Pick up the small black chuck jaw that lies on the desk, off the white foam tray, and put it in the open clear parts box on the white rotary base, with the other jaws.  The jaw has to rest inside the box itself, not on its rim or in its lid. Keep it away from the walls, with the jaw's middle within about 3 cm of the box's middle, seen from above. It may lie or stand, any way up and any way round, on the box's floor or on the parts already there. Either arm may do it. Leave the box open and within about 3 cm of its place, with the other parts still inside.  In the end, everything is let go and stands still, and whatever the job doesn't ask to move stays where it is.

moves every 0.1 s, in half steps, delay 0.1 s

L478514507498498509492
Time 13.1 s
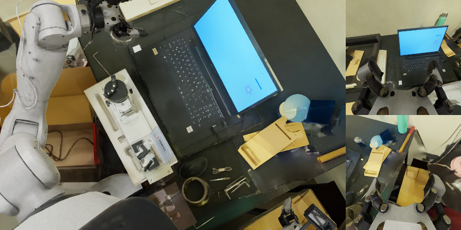C576 R596747242556555561574501432121e512744151 L480711375591527532532503405120e397728289

L458528514495498515492
L427548526492494525482
L409562532491492532487e435456510
L398570535488492535478e431448512
L395578536487492536484
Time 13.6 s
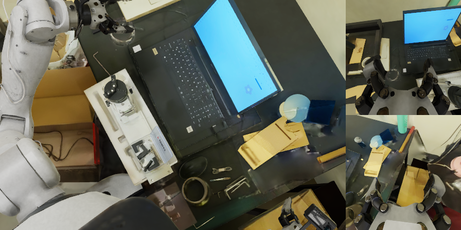C576 R596747242556555561574501432121e512744151 L463723381581548533535504407096e388722291

L393582537484492537476
L396580537484492537484
L399584537483492535477e464442527
L402588537483492535484e470438532
L405598536481490537476
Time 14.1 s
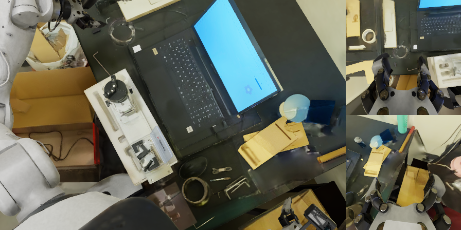C576 R596747242556555561574501432121e512744151 L438743390560575529541503409061e380710298

L413600536480490535484
L434596533479492530489
L447590531482492527500e525458556
L469574523484494521500e526466546
L476558516489494519500
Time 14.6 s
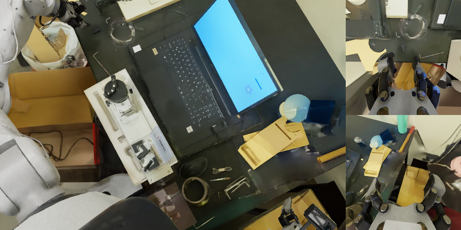C576 R596747242556555561574501432121e512744151 L423764397539590520546500411044e382702307

L492528509495498509500
L500508506
hold
hold
hold
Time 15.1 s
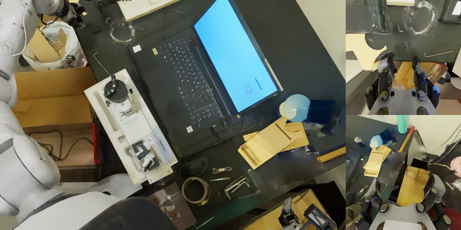C576 R596747242556555561574501432121e512744151 L421770399533593518548500412044e386700311

hold
L513528501
L524552503500504500500
L534568500498506499500
L534566503500506497500
L523540501e524502513
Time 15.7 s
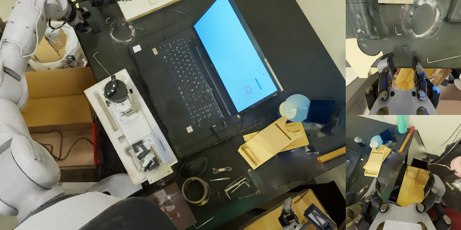C576 R596747242556555561574501432121e512744151 L426782400533593517544500410044e392704313

L517530502e519496514
L508532509
L510532506
L511522502
L506510502
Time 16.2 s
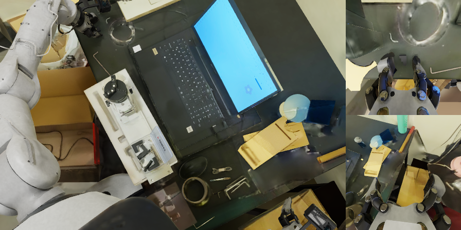C576 R596747242556555561574501432121e512744151 L429789401534593516544500410044e398705316

L504506501
L503504500498500499460e500490506
L501504498498500499460e498490506
L493506496499500504469
L494504498500498503483
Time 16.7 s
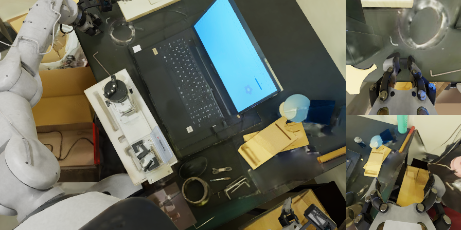C576 R596747242556555561574501432121e512744151 L431789401535592516544499410017e399704317

L494504498500500503483
L494504498499500502483
L487486494
L482468490
L474436490
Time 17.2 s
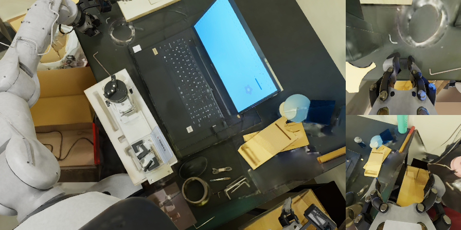C576 R596747242556555561574501432121e512744151 L429787400535592516545498411017e395702316

L468418488
L465422488
L471434488e447430494
L482466493e472452499
L487490497
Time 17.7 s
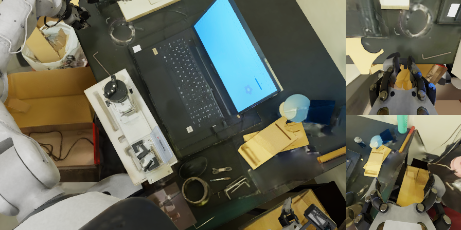C576 R596747242556555561574501432121e512744151 L423769398535592517545499411017e383692313

L497504495
hold
hold
hold
L506472490500508500490
L510448477500516500490
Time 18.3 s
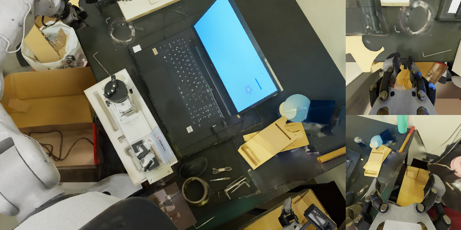C576 R596747242556555561574501432121e512744151 L423769396535592515543498410017e381688313

L521418457500528503490
L531408440499534504490
L547402424502538504490
L558402418503538500490
L570406413501540498490
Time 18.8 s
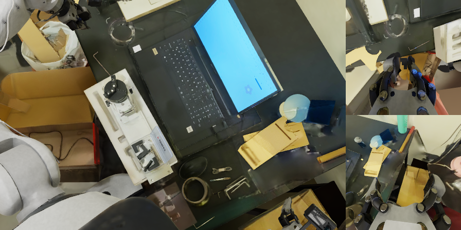C576 R596747242556555561574501432121e512744151 L432746381536593505516499401017e375681309

L573410413501542498490e488480492
L576422407503542500490
L574430403503540503490
L576438397500540503490
L579442397502540501490
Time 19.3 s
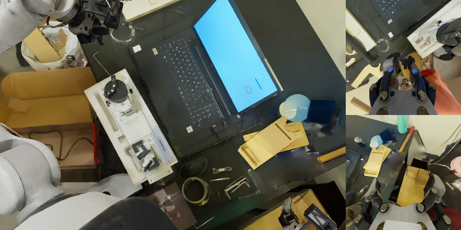C576 R596747242556555561574501432121e512744151 L449728360536593493485499401017e373678308

L579454391502540501490
L577462387502540501490e518462521
L574476381503540503490e523460525
L569488378503542503490
L559506371502542501490
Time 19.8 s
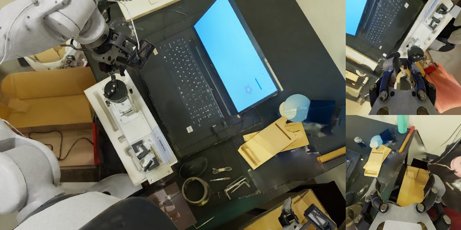C576 R596747242556555561574501432121e512744151 L471718328530594482449500414017e378670313

L553520369502540501490
L533548370500540503490
L518568373500542503490
L497580391499538504490
L482584408499534504490
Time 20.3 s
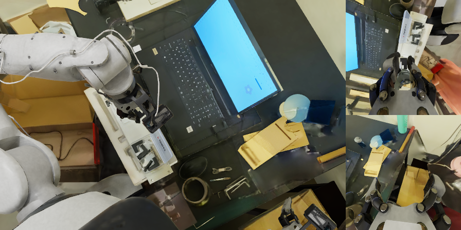C576 R596747242556555561574501432121e512744151 L479728301524594475425501434017e385664319

L477570435497526503490
L477556451497520503490
L486530477499510502490
L492510488
hold
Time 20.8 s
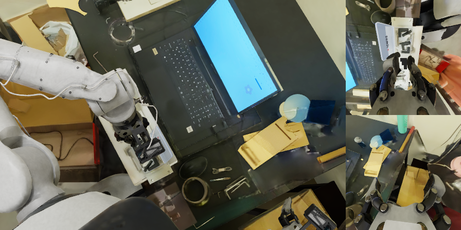C576 R596747242556555561574501432121e512744151 L476741289518594471415500448017e389664321

hold
L505528491
L512556484
L503548484
L503550484
L512562484
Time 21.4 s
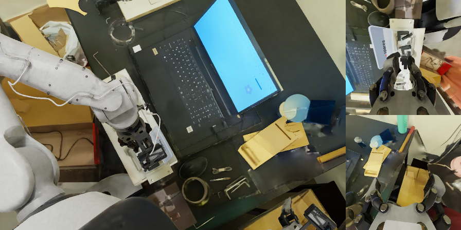C576 R596747242556555561574501432121e512744151 L478750286519594471415501448017e395664324

L504552483
L502546486
L506548487
L502540489e546490514
L501528493e539484510
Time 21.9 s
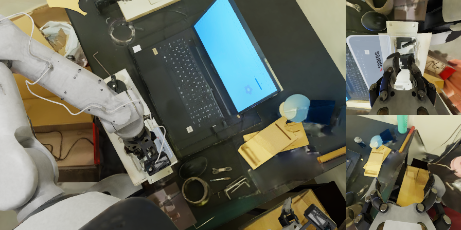C576 R596747242556555561574501432121e512744151 L480761282518594471415500448017e404664328

L500514503
L500508503
L502504501502498501514
L502502501502498501510
L500502503500500500508
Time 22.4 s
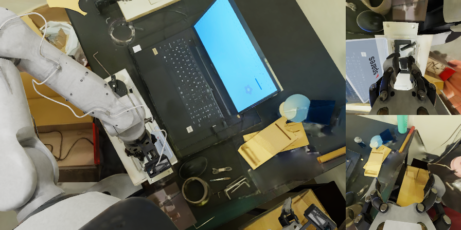C576 R596747242556555561574501432121e512744151 L480764282517594471415500448026e408662329

hold
hold
hold
L498482509
L495462512
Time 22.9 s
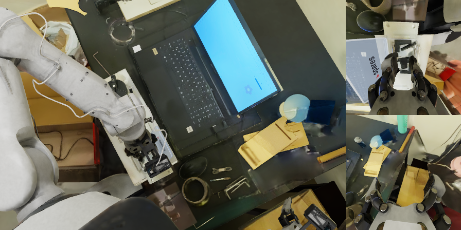C576 R596747242556555561574501432121e512744151 L480763282517594471415499448026e406662328

L493426518
L490400523
L496398526
L499406526
L502446515
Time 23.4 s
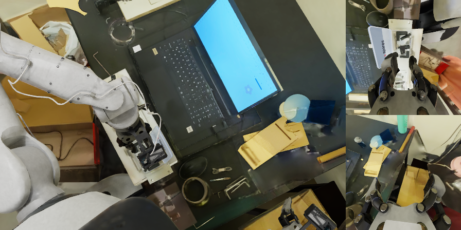C576 R596747242556555561574501432121e512744151 L476745286516594470415498448026e394661324

L506480508
hold
hold
hold
hold
